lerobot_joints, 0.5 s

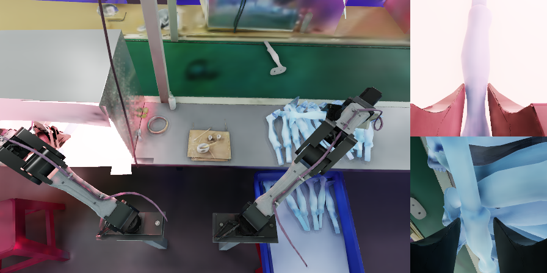R joints -46 134 116 -44 -15 58, 430 -542 67, 50 -14 -85, -84 14 -52, 41. L joints 60 133 95 -44 63 80, 337 527 18, 81 -38 -45, -42 -91 1, 27. Camera -128 -36 885, 48 -1 -88, 2 -100 2
{"right_j1.pos": -46.4, "right_j2.pos": 133.9, "right_j3.pos": 115.7, "right_j4.pos": -44.1, "right_j5.pos": -15.4, "right_j6.pos": 58.0, "right_grip.pos": 47, "left_j1.pos": 60.5, "left_j2.pos": 132.7, "left_j3.pos": 94.8, "left_j4.pos": -43.5, "left_j5.pos": 62.8, "left_j6.pos": 79.8, "left_grip.pos": 31}

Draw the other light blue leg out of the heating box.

{"right_j1.pos": -47.1, "right_j2.pos": 128.9, "right_j3.pos": 114.4, "right_j4.pos": -46.6, "right_j5.pos": -16.0, "right_j6.pos": 57.1, "right_grip.pos": 57, "left_j1.pos": 69.3, "left_j2.pos": 123.9, "left_j3.pos": 85.0, "left_j4.pos": -54.6, "left_j5.pos": 63.6, "left_j6.pos": 92.9, "left_grip.pos": 0}
